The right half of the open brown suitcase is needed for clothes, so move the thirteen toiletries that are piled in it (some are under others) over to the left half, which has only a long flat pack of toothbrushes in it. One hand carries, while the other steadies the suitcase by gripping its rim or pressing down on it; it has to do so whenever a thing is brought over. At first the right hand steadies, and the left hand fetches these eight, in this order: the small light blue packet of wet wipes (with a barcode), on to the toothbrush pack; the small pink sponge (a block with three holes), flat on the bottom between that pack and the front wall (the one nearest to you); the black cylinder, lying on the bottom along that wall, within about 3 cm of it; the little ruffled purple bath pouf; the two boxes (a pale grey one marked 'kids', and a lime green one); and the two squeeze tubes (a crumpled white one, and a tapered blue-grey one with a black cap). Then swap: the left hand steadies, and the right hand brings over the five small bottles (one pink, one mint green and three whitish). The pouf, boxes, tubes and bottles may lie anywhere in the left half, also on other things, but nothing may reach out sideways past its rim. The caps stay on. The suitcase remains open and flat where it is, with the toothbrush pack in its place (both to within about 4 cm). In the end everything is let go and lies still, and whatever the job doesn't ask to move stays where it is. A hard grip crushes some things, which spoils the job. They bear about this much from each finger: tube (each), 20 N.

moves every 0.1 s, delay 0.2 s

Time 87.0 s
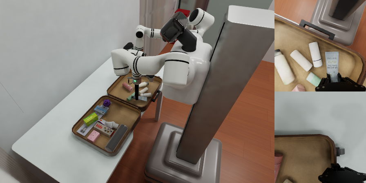C546 R507715516500600501548500588006e560634511 L503712443501600500496500400021e485610398

hold
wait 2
L490493491500504500500
L481486482501507500500
L472487476501505501500
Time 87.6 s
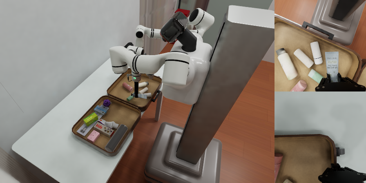C546 R507715516500600501548500588006e560634511 L502708443501600500494500400021e483607396

L471491476501504500500
L472496476500503500500
L472498475500502500500
L473499475501503500500
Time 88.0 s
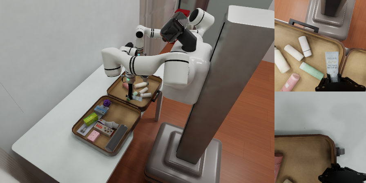C546 R507715516500600501548500588006e560634511 L494704436501600501485501401021e478603387

L472500474501504500500
L473500474500504500500
L473500474500503500500
L473502475501502500500
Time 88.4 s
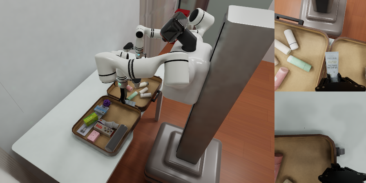C546 R507715516500600501548500588006e560634511 L482703424501600502477502403021e474601374

L472503474501502500500
L473507475500504500500
L473510476500504500500
L479519481501505499500
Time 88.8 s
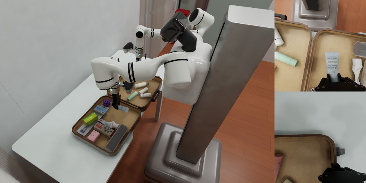C546 R507715516500600501548500588006e560634511 L472704414501600502470502404021e473600365

L483526483501505499500
L493530490
L499527497
L502517501
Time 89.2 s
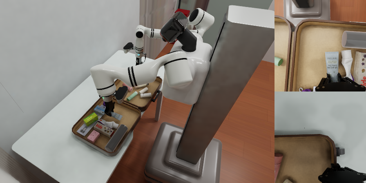C546 R507715516500600501548500588006e560634511 L463712407501600503463503407021e474603360

L501511501
L500509501
L501506500500500500517
L501503500500500500517
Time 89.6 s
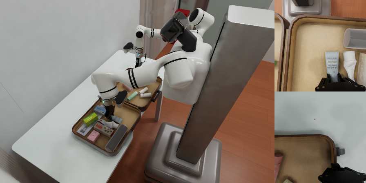C546 R507715516500600501548500588006e560634511 L463718407502600503463503407021e475608361

L500501500500500500512
hold
hold
hold
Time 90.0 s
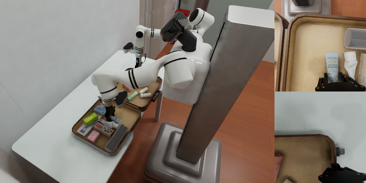C546 R507715516500600501548500588006e560634511 L463719407502600503463503407036e475608361

hold
L500486500
L500471499
L497477499
L496492498
hold
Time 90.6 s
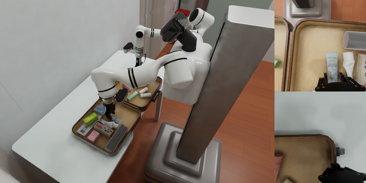C546 R507715516500600501548500588006e560634511 L463713407502600503463504407036e475605360

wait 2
R500501500500500500525 L495494487500501501500
R500501500500500500525 L491489474499503501500
R500485500500500500520 L486491465
R500470501 L485494465499501500500
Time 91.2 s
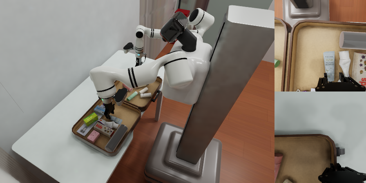C546 R507715515500600501548500588018e560634511 L462711403502600503461503408036e474603357

R498476503 L491498478
R500490493500493503500 L490498479
R503495481500486505500 L489498473500501501500
R506496477500484505505 L485499463
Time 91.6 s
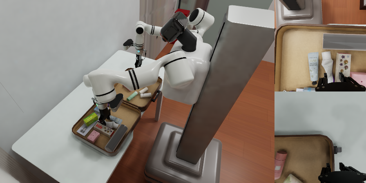C546 R507708515499600501546500589030e561633512 L458709392502600502459502409036e475599349

R507497476500484505505 L486499464500501501500
R506497476499483506506 L486498465500501501495
R506497476499483506500 L486498464499501500495
R506497477500484506505 L486498465
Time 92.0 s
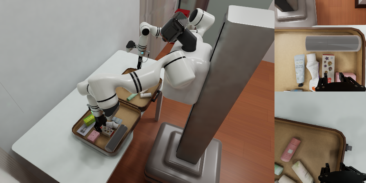C546 R508706507492600500527502596034e566635513 L454709381501600501456502410036e477598342

R506496478500484506500 L486499464499500501500
R505496479500484506505 L488502464
R505496480500485506500 L488503468499501501500
R503498487500491504500 L492503480
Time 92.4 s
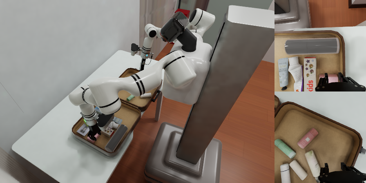C546 R510705496482598496498504600040e574638512 L448708366500600500453500412032e480597335

R503498489500492503500 L496509492
R503497488500490504500 L499515499
R503497488500491504500 L501517500
R503499493500495502500 L501512500
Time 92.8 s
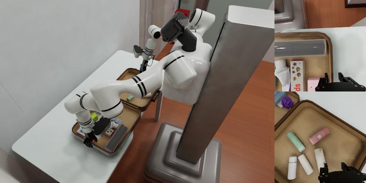C546 R511703489477597492481503598043e578639512 L445711358499600499452499412032e482598333

R502499494501495502506 L500507499
R501498494501494502506 L500505500
R501498494500494502500 L500504500
R502498495500495502500 L500503500
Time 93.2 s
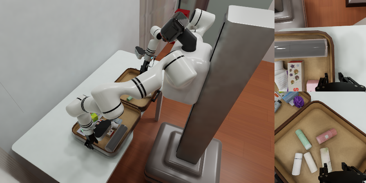C546 R512703485474596490472502596046e581639512 L445715358500600500452499412032e482601335

R503499494500495502500 L500503499
R502499494500495502500 L500504499
R501499497500497501500 L500503499
L500501500500500500467
